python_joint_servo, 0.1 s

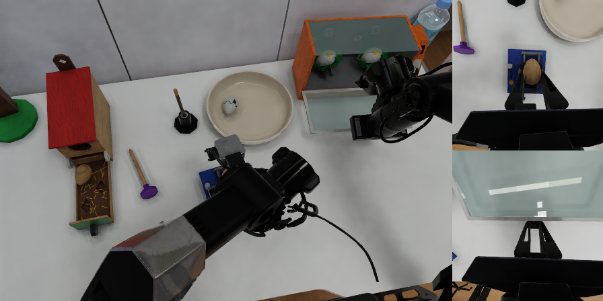R joints 2 114 -81 41 -1 8, 379 -319 39, 25 -3 -97, -11 -99 0, 18. L joints -59 130 -112 57 35 -67, 307 -3 71, 56 11 -82, 20 -98 0, 33. Camera 82 49 673, 44 -8 -89, -18 -98 0
right.servo_j([0.040, 1.993, -1.414, 0.714, -0.023, 0.146])
right.gripper.move(0.018)
left.servo_j([-1.035, 2.268, -1.962, 0.994, 0.609, -1.169])
left.gripper.move(0.033)

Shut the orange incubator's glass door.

right.servo_j([0.041, 1.985, -1.413, 0.712, -0.025, 0.146])
right.gripper.move(0.011)
left.servo_j([-1.038, 2.268, -1.975, 1.004, 0.609, -1.173])
left.gripper.move(0.026)
